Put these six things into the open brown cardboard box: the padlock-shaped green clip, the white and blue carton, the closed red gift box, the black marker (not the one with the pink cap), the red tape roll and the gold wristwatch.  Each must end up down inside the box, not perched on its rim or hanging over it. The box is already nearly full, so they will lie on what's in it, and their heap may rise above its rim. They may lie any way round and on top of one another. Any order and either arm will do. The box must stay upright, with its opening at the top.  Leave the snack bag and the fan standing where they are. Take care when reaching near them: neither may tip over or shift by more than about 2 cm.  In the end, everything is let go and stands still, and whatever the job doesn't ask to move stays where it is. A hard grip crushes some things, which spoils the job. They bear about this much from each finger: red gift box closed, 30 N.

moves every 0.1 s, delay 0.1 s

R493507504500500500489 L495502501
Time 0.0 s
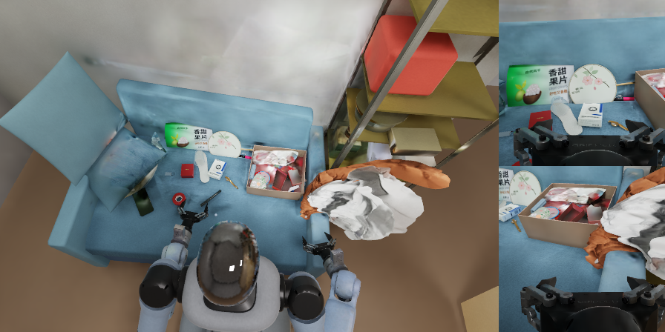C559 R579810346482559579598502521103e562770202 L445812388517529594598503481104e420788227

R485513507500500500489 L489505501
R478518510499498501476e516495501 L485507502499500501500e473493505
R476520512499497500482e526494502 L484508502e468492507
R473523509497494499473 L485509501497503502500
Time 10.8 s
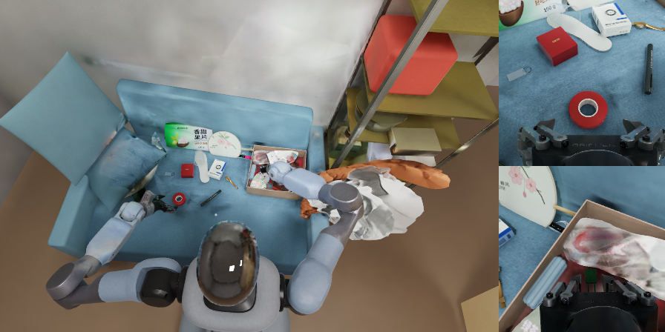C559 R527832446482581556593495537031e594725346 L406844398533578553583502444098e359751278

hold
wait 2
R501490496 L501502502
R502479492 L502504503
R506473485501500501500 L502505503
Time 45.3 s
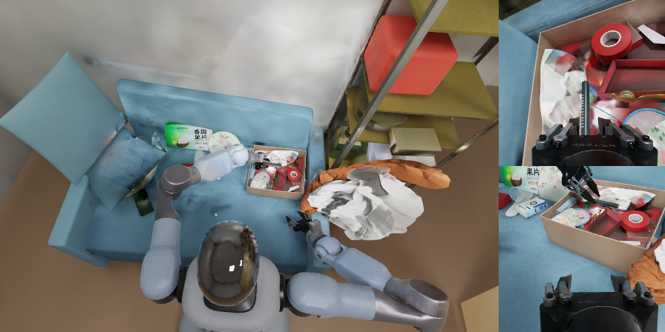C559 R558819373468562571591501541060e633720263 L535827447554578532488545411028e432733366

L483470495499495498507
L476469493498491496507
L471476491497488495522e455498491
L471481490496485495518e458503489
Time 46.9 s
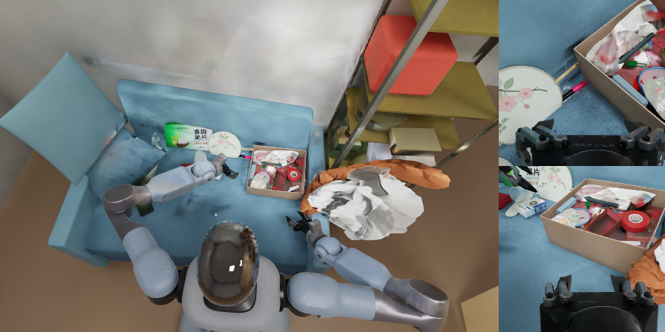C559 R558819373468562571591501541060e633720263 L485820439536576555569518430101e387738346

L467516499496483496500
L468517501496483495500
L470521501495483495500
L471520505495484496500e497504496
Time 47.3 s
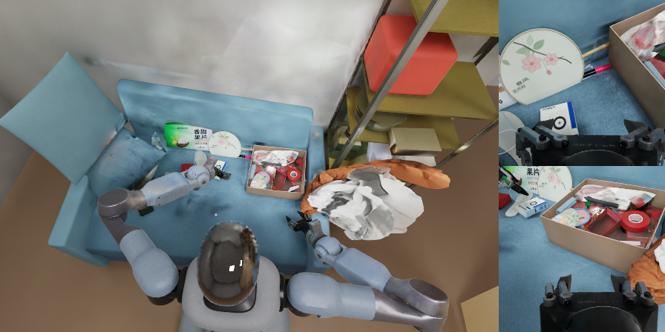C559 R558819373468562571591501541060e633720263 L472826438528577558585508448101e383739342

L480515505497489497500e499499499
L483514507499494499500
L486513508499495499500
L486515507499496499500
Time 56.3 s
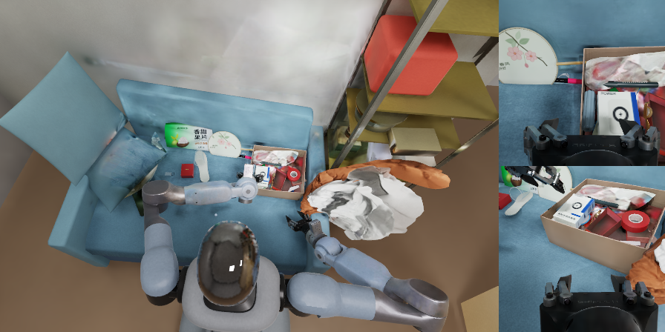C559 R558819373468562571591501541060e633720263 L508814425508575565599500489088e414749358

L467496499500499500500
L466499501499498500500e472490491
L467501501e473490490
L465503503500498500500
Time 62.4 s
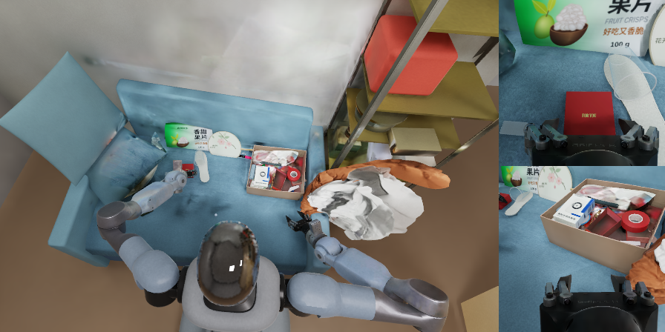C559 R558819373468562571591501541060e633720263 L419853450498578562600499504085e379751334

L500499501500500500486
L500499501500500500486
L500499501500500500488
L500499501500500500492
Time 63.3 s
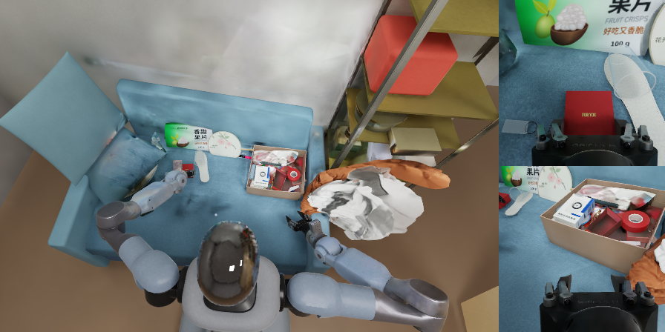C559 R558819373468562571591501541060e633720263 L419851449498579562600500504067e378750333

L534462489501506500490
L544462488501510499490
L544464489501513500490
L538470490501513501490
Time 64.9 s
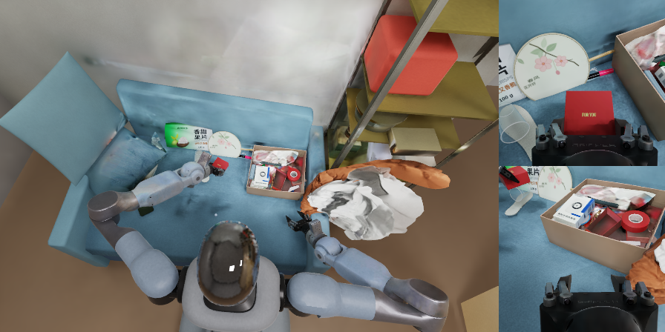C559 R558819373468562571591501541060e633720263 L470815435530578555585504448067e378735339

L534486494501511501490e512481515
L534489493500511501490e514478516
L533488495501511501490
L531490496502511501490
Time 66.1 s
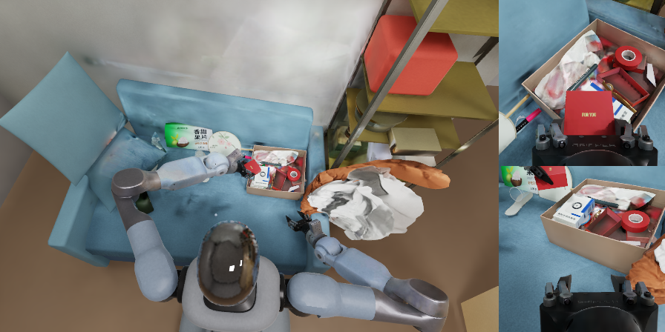C559 R558819373468562571591501541060e633720263 L513807427550578537551507414067e399721357

L532501498502511502490
L532503498502511501490
L533504498501510501490
L533506498501510501490e535492510
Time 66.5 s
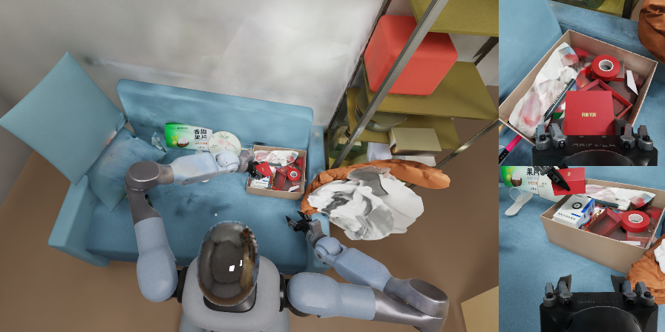C559 R558819373468562571591501541060e633720263 L527808425554579529536509407067e412716362

L534507498501510501490e536493509
L531510499501509501490
L531512500501507501490
L525518499500505501490
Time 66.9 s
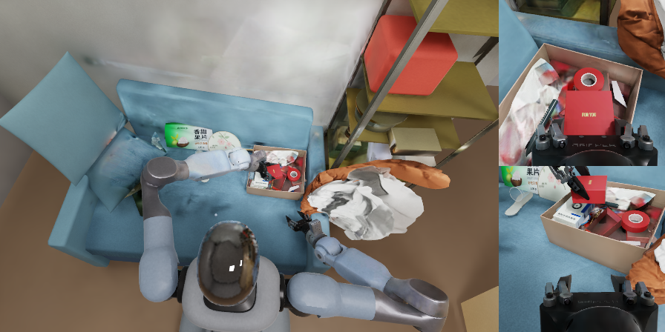C559 R558819373468562571591501541060e633720263 L540811424557579522523511403067e425715366

L521520498500504500490
L510514501
L505515500
L504515501
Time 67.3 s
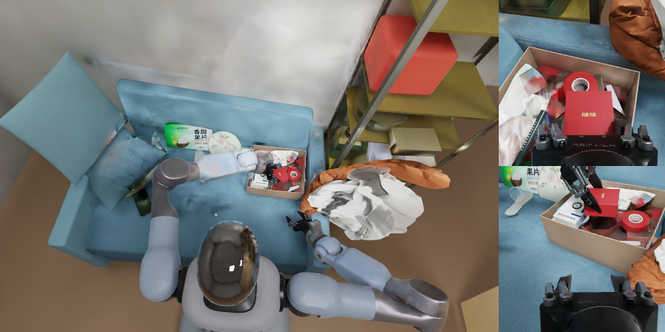C559 R558819373468562571591501541060e633720263 L547817423558579520519511402067e433719367

L504518499500501500490
L503515499
L502510500
L501508499e500511500
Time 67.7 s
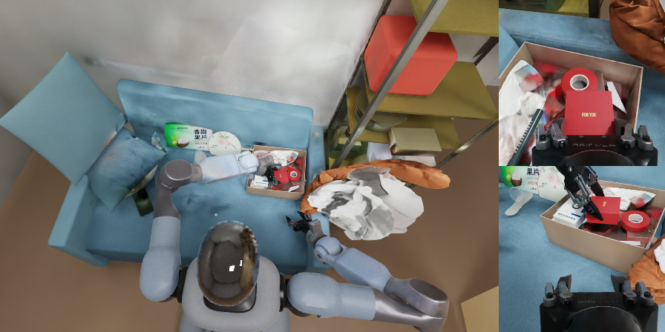C559 R558819373468562571591501541060e633720263 L549822423558579519518511402067e435722367

L501508500e499512500
L501508499
L500508500
L501507500
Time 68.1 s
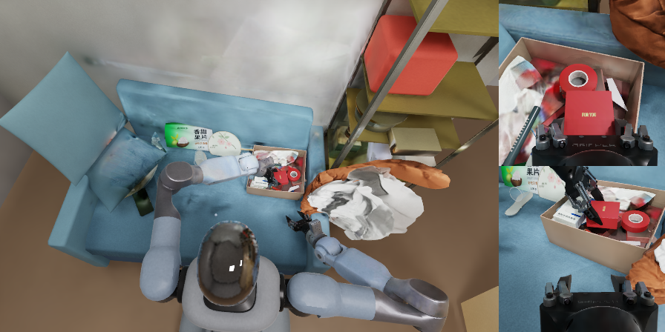C559 R558819373468562571591501541060e633720263 L549825423558579519518511402067e435725367

L502506499
L501504499500501500514
L501502500500501500514
L500501500500500500511e498506500
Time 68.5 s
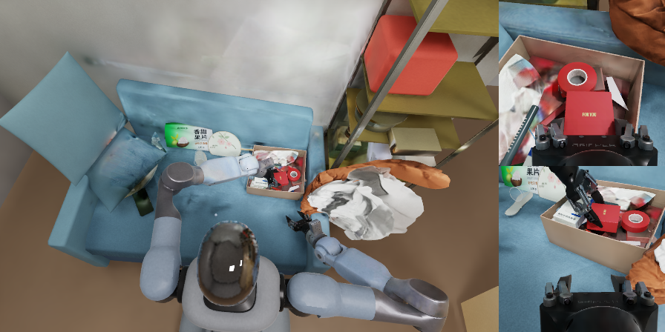C559 R558819373468562571591501541060e633720263 L549826423558579519517511402073e436726367

Le497506500
L501501498
hold
hold
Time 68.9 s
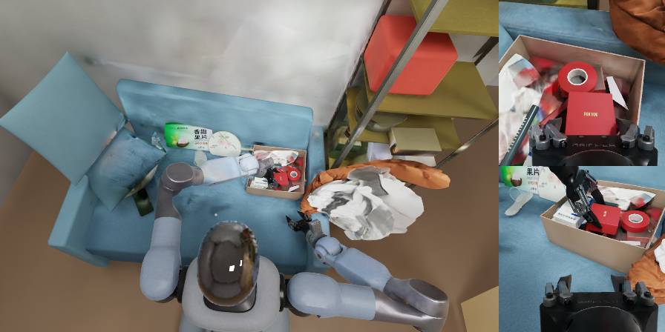C559 R558819373468562571591501541060e633720263 L549827423558579519517511402080e435727367

L497491499
L494481498
L488466499
L485457497
L483456496
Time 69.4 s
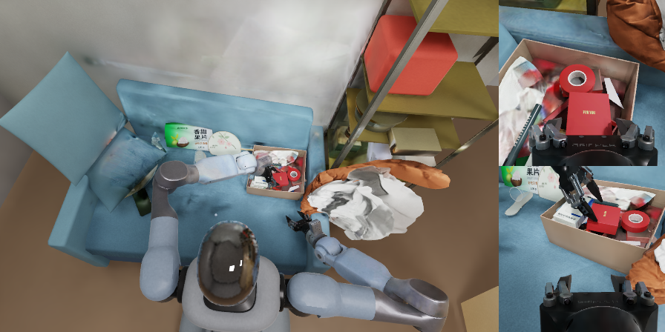C559 R558819373468562571591501541060e633720263 L545819422557580519517510402080e430723367

L484459495
L486466495
L488471496
L494484497
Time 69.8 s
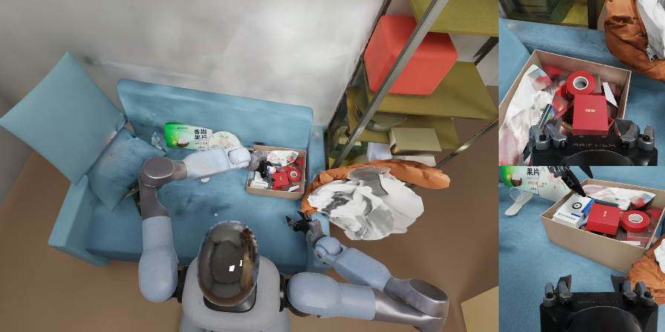C559 R558819373468562571591501541060e633720263 L539805420558580519518511402080e421714365

L498493499
hold
hold
L500498501
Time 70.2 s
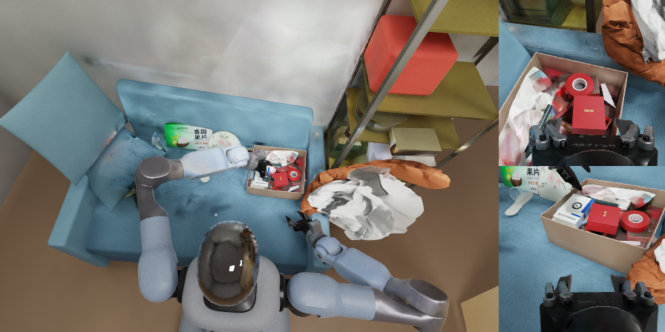C559 R558819373468562571591501541060e633720263 L538803419558579519517511402080e419712364

L500498501
L500498501
hold
hold
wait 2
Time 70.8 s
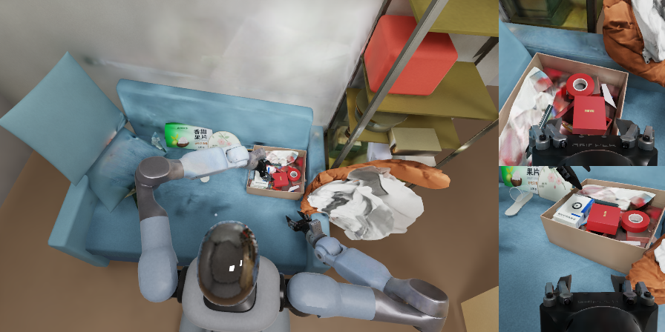C559 R558819373468562571591501541060e633720263 L538802419558579519517511402080e419712364

hold
hold
hold
hold
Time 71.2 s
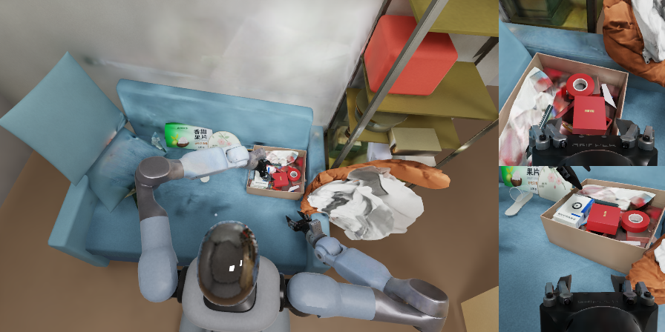C559 R558819373468562571591501541060e633720263 L538802419558579519517511402080e419712364

hold
hold
hold
hold
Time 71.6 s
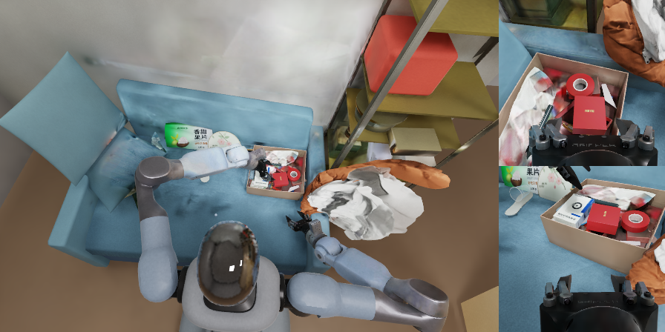C559 R558819373468562571591501541060e633720263 L538802419558579519517511402080e419712364

done
